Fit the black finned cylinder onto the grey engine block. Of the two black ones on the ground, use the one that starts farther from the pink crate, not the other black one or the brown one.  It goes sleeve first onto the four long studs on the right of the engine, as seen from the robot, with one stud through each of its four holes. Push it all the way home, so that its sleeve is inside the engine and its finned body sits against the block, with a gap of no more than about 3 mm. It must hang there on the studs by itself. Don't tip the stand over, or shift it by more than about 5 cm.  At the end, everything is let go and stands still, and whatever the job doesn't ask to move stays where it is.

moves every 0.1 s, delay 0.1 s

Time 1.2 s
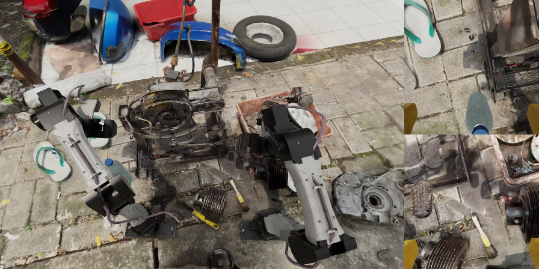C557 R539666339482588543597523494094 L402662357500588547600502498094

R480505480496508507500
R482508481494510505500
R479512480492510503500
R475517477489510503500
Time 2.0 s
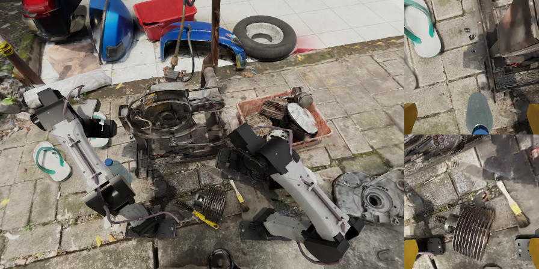C557 R522675325478594527595527483094 L402662357500588547600502498094

R484518487492509496500
R486518485494510494500
R485519482495509492500
R483523479494509491500
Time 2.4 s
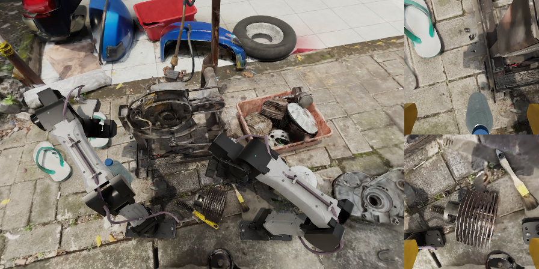C557 R514682318485597518596519477094 L402662357500588547600502498094

R488518486496510492500
R492515487499509493500
R494512488501508493500
R495512488501507493500
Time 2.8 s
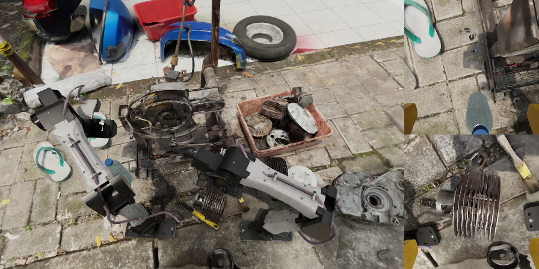C557 R510688311494599512595509472094 L402662357500588547600502498094

R496511491501507494500
R498509494502506495500
R498507495502504495500
R499506496502503496500
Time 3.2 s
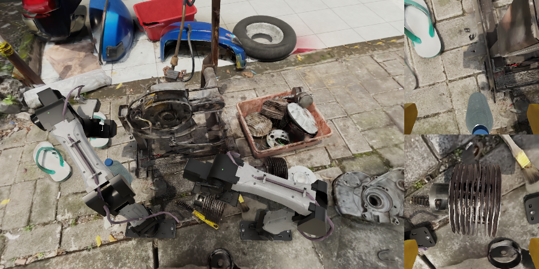C557 R508691308499599511595504468094 L402662357500588547600502498094

R499506497502503496500
R499505497502503496500
R498505497502503496500
R499504498502502497500
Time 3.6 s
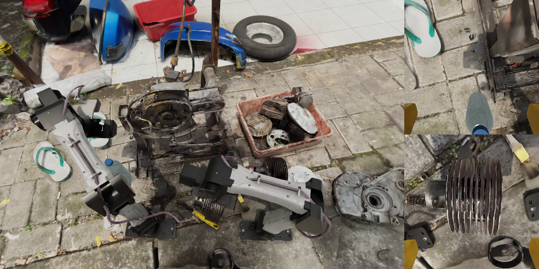C557 R507693306503599510594501466094 L402662357500588547600502498094

R501502500503502498500
R502500501503501498500
R502500502503501498500
R502500503503501498500
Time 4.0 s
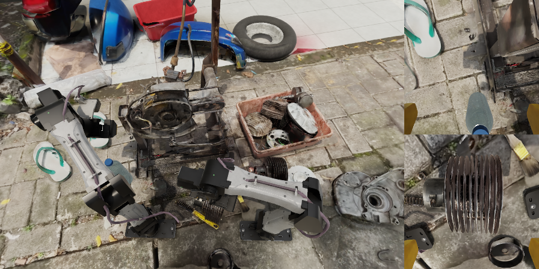C557 R506694305504599511594500465094 L402662357500588547600502498094

R501500503
R501500502
hold
hold
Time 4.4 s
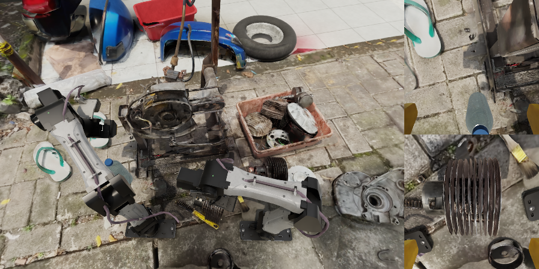C557 R507694306505599513594500465094 L402662357500588547600502498094

hold
hold
hold
R501507500505499499500
R502514500511499497500
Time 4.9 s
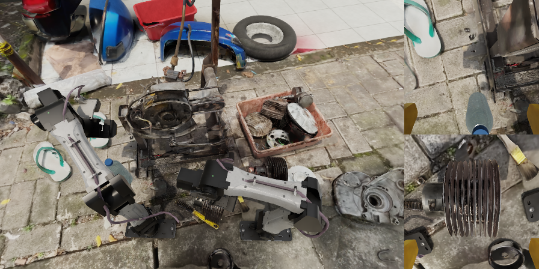C557 R507694306506599514594499465094 L402662357500588547600502498094

R504520501515500495500
R504519504518501496500
R504516507514502498500
R502513508509503500500
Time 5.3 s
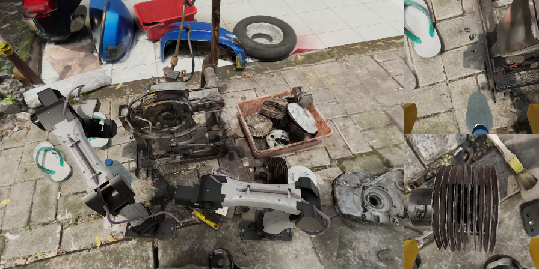C557 R509701304513595528595497468094 L402662357500588547600502498094

R501511508505502501500
R500511506503501501500
R501512505
R501513505
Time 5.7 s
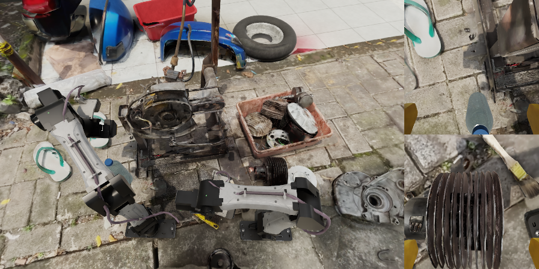C557 R509705306513594531594498467094 L402662357500588547600502498094

R501514505
R500513505
R501511505
R501509506
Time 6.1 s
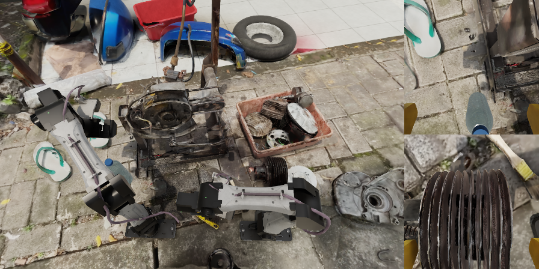C557 R508709306512594532594499467094 L402662357500588547600502498094

R502510506
R502510505
R503509505
R502509505
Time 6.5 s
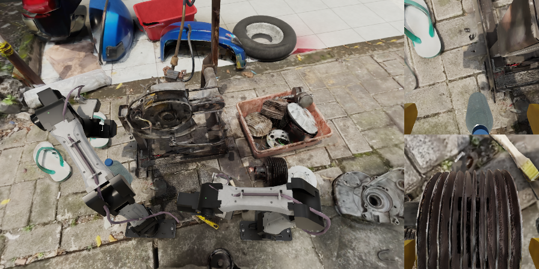C557 R508712307511594532594500466094 L402662357500588547600502498094

R502509505
R502507504
R502505504
R502503503
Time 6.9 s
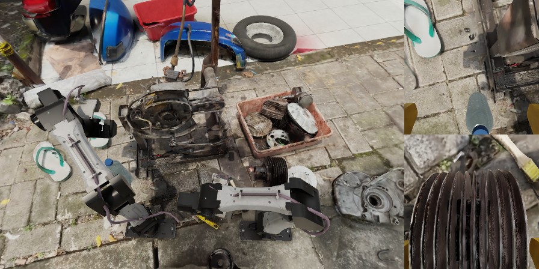C557 R508713307512594532594500466094 L402662357500588547600502498094

R502503503
R502503503
R501503503
R501502503
R501501502
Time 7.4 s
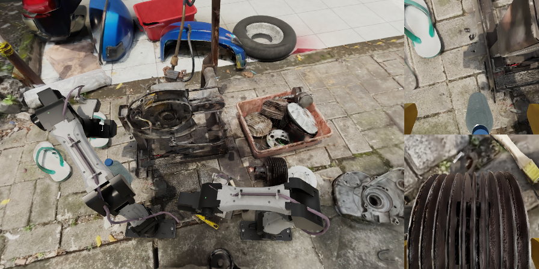C557 R509714308512594532594500466094 L402662357500588547600502498094

hold
hold
hold
R500500500500500500472
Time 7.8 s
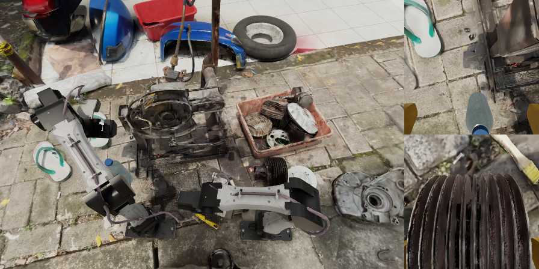C557 R509714308512594532594499467094 L402662357500588547600502498094

R500500500500500500472
R504499499499500498484
R504499499499500499484
R504499499499500499484
R500489505504500502490
R496479512508500505490
R493467517512500508490
R491455523516500511490
R491449522516500511490
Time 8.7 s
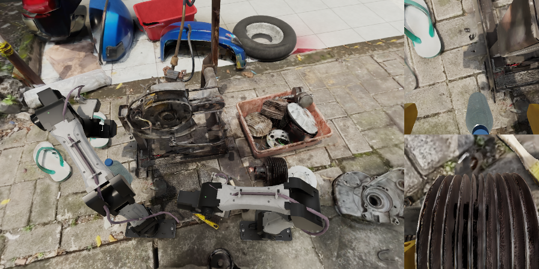C557 R508714308511594532594500466083 L402662357500588547600502498094

R489443522516500512490
R480441523517496515490
R472439525517493520490
R467441525518493522490
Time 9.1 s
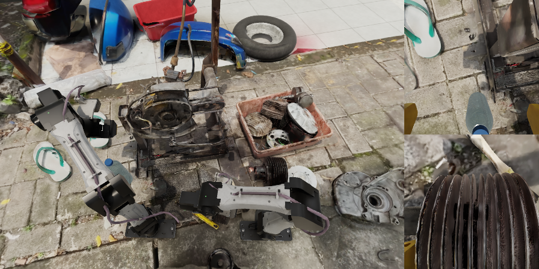C557 R513712308519593531594491468083 L402662357500588547600502498094

R467442525518488522490
R469444525518483521490
R470444525518479521490
R472444524519477520490
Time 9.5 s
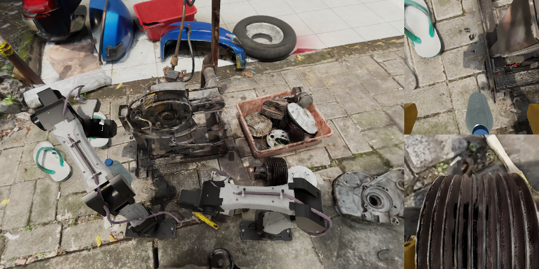C557 R510710309510594533598496482083 L402662357500588547600502498094

R476447523519477518490
R479450522518477516490
R481452522518479515490
R480452522517482516490
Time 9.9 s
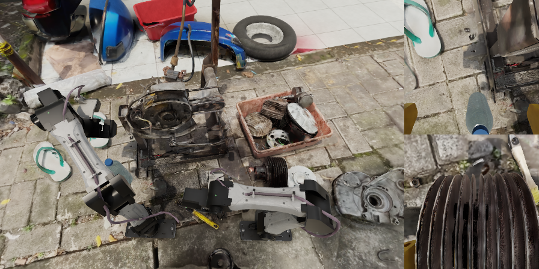C557 R508709309501594534600497505083 L402662357500588547600502498094

R480451522517487518490
R479450521517491519490
R479455521517495519490
R478462522517498520490
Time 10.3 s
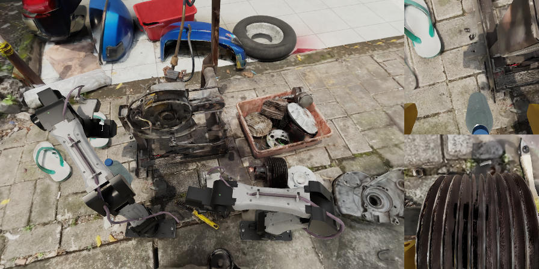C557 R508709309498594533598496518083 L402662357500588547600502498094

R477466522516500520490
R477466522516501520490
R481472516512501516490
R484477513510501514490
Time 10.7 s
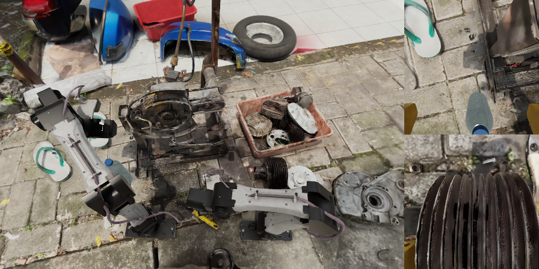C557 R508714309497594533598496520083 L402662357500588547600502498094

R485479510508500512490
R487485507506500510490
R489489505504500508490
R491493503503500506490
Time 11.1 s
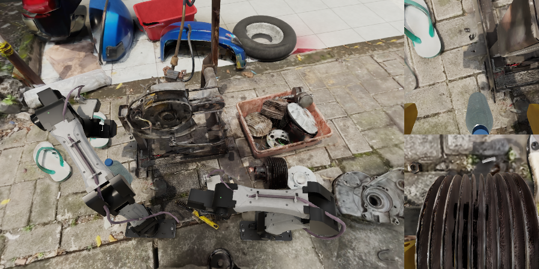C557 R508714309496594533598497520083 L402662357500588547600502498094

R492496502502500505490
R493498500501500504490
R494500499500499504490
R494501499500499504490
R494500499500499503514
R494500499500499503512
R493500499500499503509
R491500499500500504500
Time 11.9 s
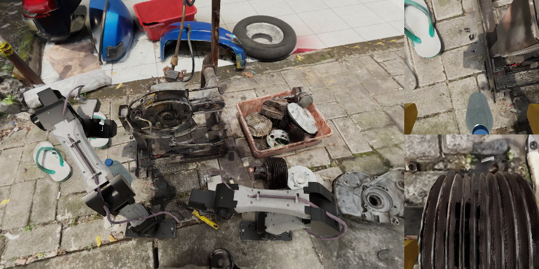C557 R509714309496594533598497520093 L402662357500588547600502498094

R491500499500500504500
R492500499500500503500
R495496502507500503500
R494492504513500505500
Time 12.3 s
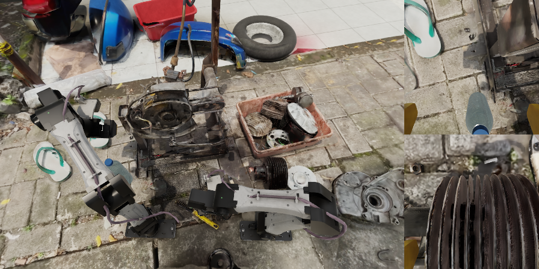C557 R508714309495593536598498521093 L402662357500588547600502498094

R495492505519500506500
R495492506522501507500
R495492506524501508500
R495492507525502509500
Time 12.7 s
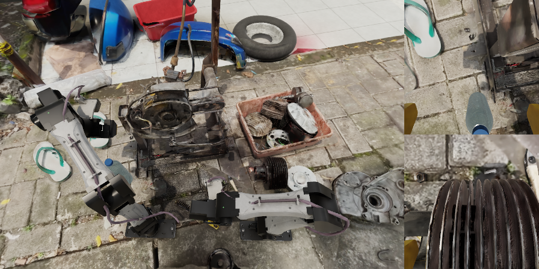C557 R507714309491586551598497522094 L402662357500588547600502498094

R495491507525502509500
R496491507525502509500
R496491507525502509500
R495491507526502509500
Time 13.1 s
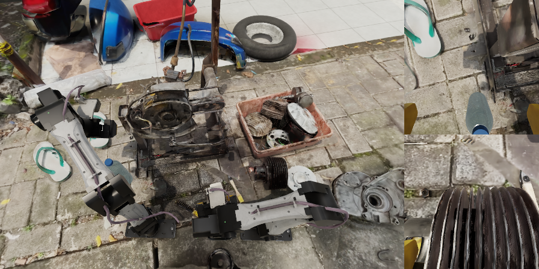C557 R507713309486571569597497522094 L402662357500588547600502498094

R495491506519502508500
R495492505512501506500
R495492503506501505500
R496493501504500505500
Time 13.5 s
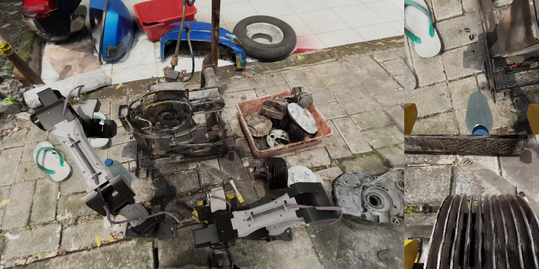C557 R507712311485561578598497521094 L402662357500588547600502498094

R496494500503500504500
R496494500503500504500
R496494500503500503500
R496495500502500503500
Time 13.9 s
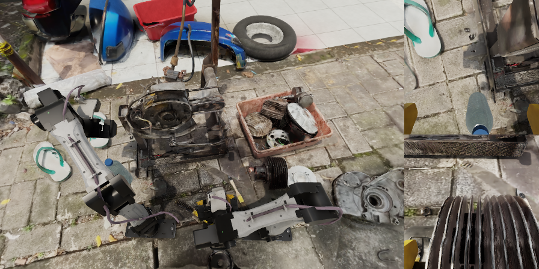C557 R507712311485559579598499520094 L402662357500588547600502498094

R496495500
R496495500
R496496500
R499497503499499501500
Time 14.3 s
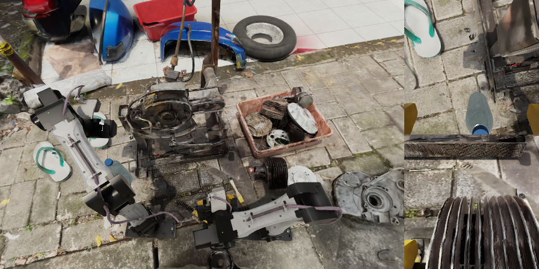C557 R507712311485559579598499520094 L402662357500588547600502498094

R501498505497500500500
R502499506495500500500
R504500507494500499500
R506502508493500498500
R508504508492500496500
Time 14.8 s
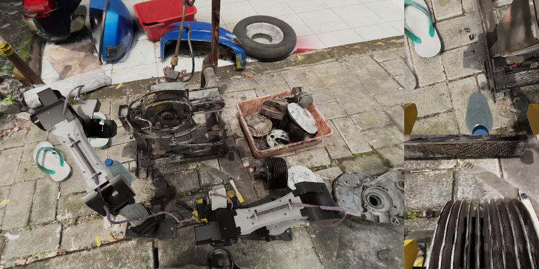C557 R507711313483562577598503519094 L402662357500588547600502498094

R508506505493499495500
R507508501494499495500
R506508499495499496500
R507508499495500496500
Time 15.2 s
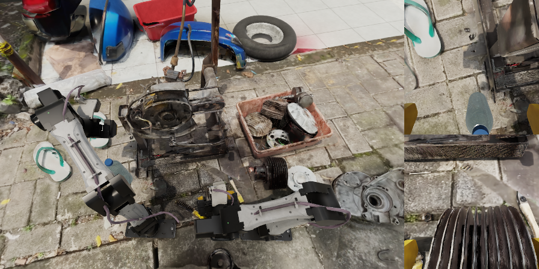C557 R507710314484563576598502520094 L402662357500588547600502498094

R506508500495500497500
R506508500495500497500
R505506499496500498500
R503504499497500499500
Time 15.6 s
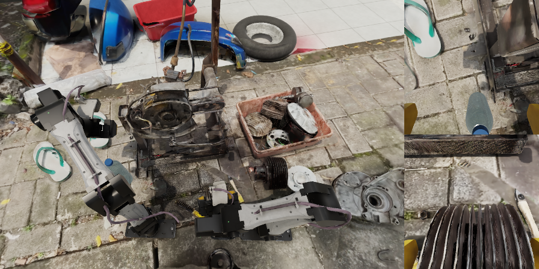C557 R508712314485566574598500520094 L402662357500588547600502498094

R502502499
hold
hold
hold
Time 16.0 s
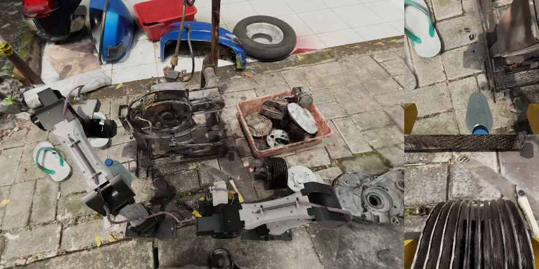C557 R509713314485567573598501520094 L402662357500588547600502498094

hold
R501500501501500500460
R501500501501500500460
R502499501501500499460
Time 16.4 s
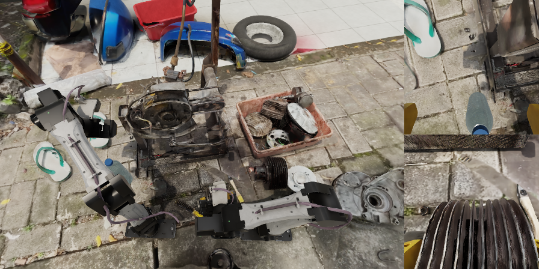C557 R508713313484567572598501520082 L402662357500588547600502498094

R502499501501501499460
R501499501501501499460
R498491505505501502490
R496482509508502504490
R494474512512502507490
R492465516516503509490
R491458518518503511490
R489451521521504513490
R490451520521504512490
R491451520521504512490
R490451520521504513490
R490451520521504512490
R490451520521504512490
R490451520521504513490
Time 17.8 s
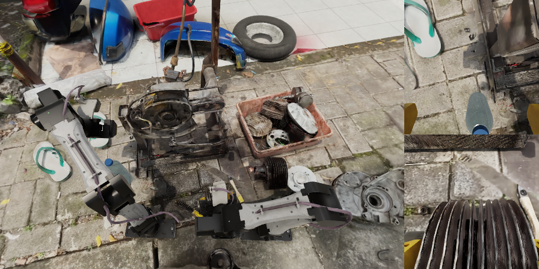C557 R508713313484567572598501520083 L402662357500588547600502498094

R489452520521504513490
R489452520521504512490
R486446519521502512490
R484440518522500512490
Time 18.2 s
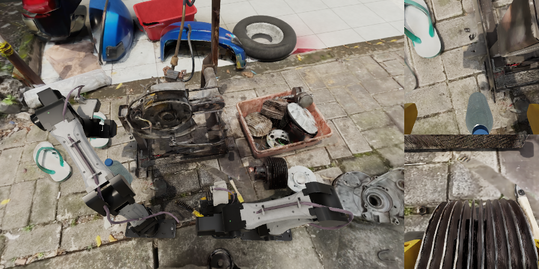C557 R509712313484567572598501520083 L402662357500588547600502498094

R482429517523497511490
R480421515523495511490
R482428516523498511490
R483420515523496512490
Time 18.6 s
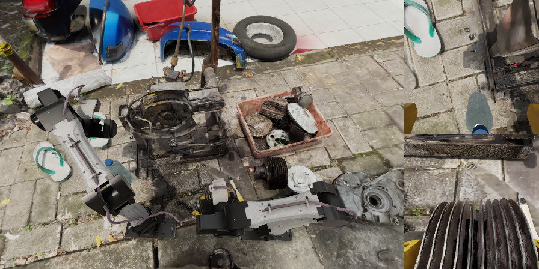C557 R506703313478566572596502528083 L402662357500588547600502498094

R485413514523495511490
R488421514522496511490
R491411515523496513490
R492424515522500513490
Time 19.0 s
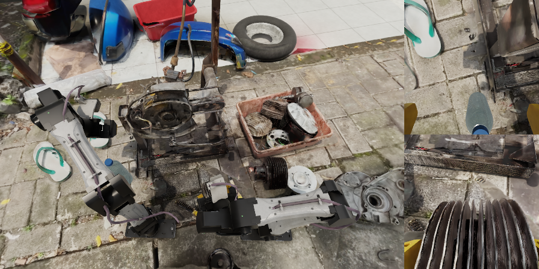C557 R505694313471563572593501537083 L402662357500588547600502498094

R496413515522498512490
R496423516521501513490
R502412519521501514490
R502422519520504515490
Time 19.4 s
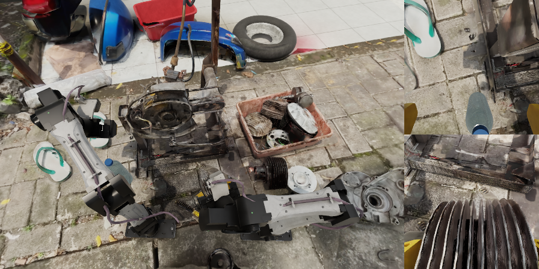C557 R505683313465561571589498546083 L402662357500588547600502498094

R507412521521503515490
R506423520520505515490
R514414524520507516490
R513424524518509516490
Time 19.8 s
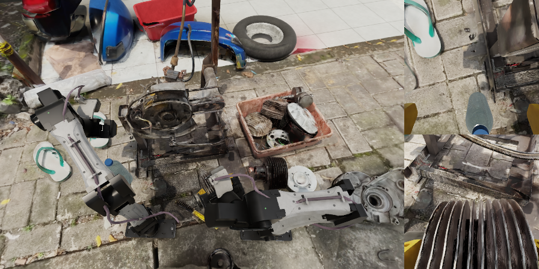C557 R506674313460558571586497550083 L402662357500588547600502498094

R520415528519510516490
R516425525518510516490
R524418528518512516490
R520429525516512515490
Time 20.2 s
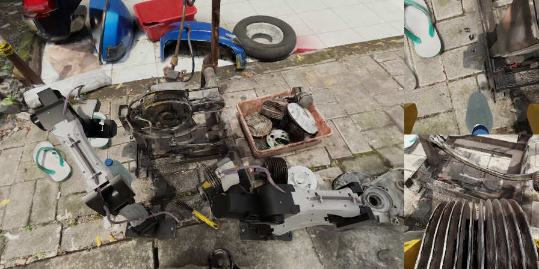C557 R510665317459554574586497550083 L402662357500588547600502498094

R528422528516513515490
R522431524516512515490
R531427528515515514490
R525436524513513513490
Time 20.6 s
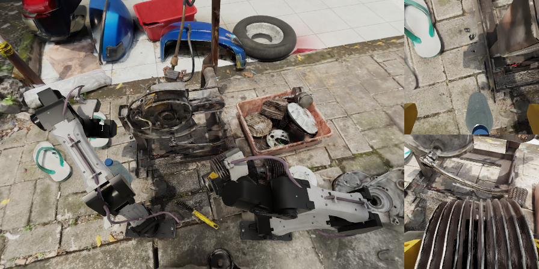C557 R516656321461551577588497547083 L402662357500588547600502498094

R533431528512515512490
R535433531510516511490
R536433534508516510490
R531438532508514508490
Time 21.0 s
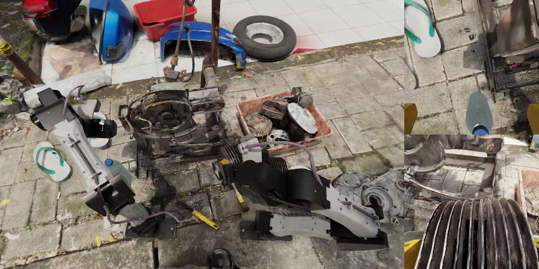C557 R528647328472552581594499533083 L402662357500588547600502498094

R521444534508508507490
R510448536508502508490
R501450536509497509490
R496447538512492509490
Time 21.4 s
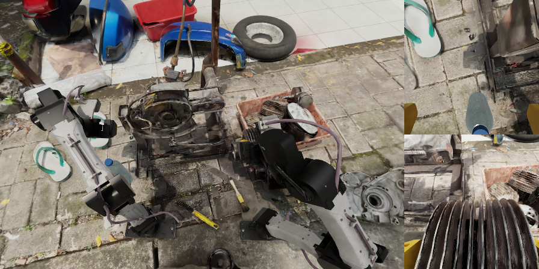C557 R541643339491558581599497513083 L402662357500588547600502498094

R494441539516489511490
R494437537520488511490
R495434538523488509490
R495433538524487508490
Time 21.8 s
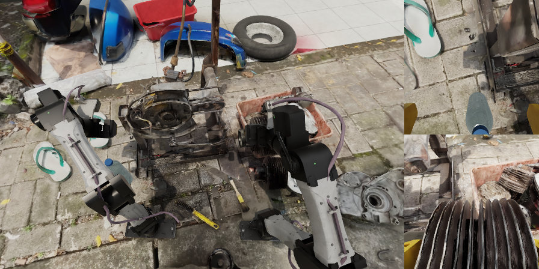C557 R547643351493561579600500509083 L402662357500588547600502498094

R493433537525487508490
R487436540525487508490
R480436528525486508490
R476437529525485508490
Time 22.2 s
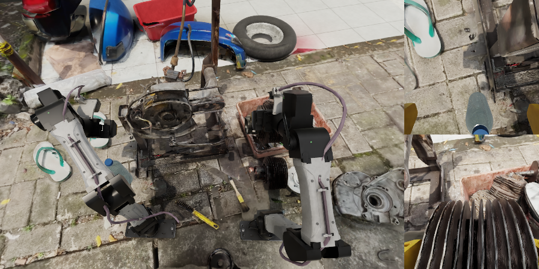C557 R553644363496561579600499506083 L402662357500588547600502498094

R474433517525485508490
R476430511526486508490
R478427505527487508490
R479424502528488508490
